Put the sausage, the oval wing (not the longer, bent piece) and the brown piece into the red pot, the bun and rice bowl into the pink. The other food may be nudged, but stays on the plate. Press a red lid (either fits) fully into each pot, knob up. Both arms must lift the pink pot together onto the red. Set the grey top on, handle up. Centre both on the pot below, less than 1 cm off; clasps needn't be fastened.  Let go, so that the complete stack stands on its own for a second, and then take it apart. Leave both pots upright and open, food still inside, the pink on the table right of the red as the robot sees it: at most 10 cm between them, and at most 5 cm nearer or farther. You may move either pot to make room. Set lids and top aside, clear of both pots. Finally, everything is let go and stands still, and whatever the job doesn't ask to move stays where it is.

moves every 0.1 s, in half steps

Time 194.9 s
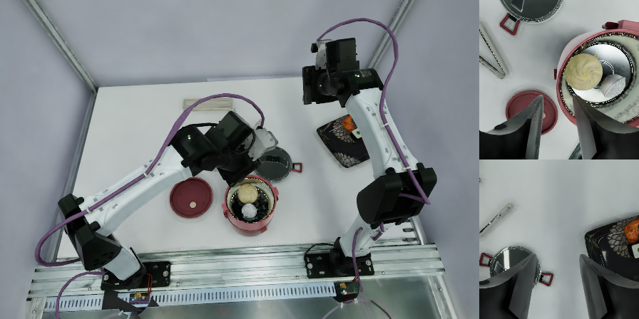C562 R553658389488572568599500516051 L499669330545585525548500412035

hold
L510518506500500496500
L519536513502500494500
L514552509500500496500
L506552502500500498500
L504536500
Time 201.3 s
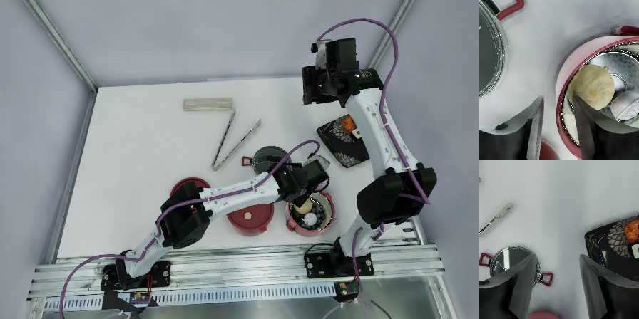C562 R553658389488572568599500516051 L544707329537585538572499431034

L492500500
L494500500
L494498498
L494498498
L494498498
L494498498
L496498498
L496498498
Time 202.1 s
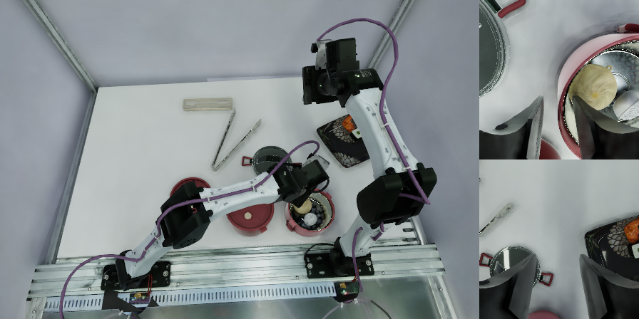C562 R553658389488572568599500516051 L543707329536586538573500431034

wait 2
L502496500
L502496500
L502496500
L502496500
L502496500
L502496500
L502496500
L502496500
L502496500
L502496500
L502496500
L502496500
L502496500
L502496500
L502496500
L502496500
L502496500
L486480491496500508500
L469464484493500516500
L471432485491500516500
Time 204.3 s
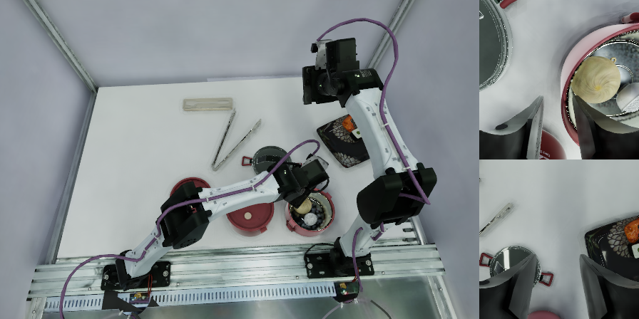C562 R553658389488572568599500516051 L541705328532588536572502431034

L479408487494502510500
L483390487496502502500
L481392483496502500500
L444416465492504506500
L416428452490504507500
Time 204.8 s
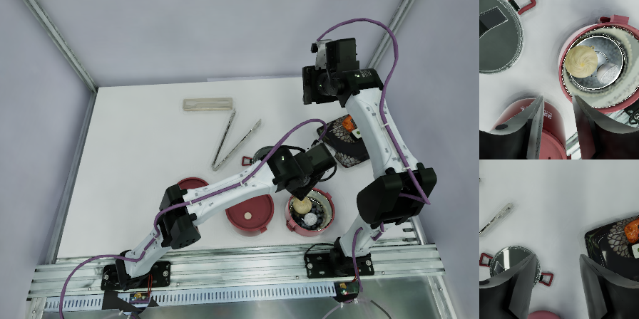C562 R553658389488572568599500516051 L539684326535587535571499430034

L381460434487504513500
L367482427487504515500
L373508430487504513500
L389524438489504511500
L422540454492504508500
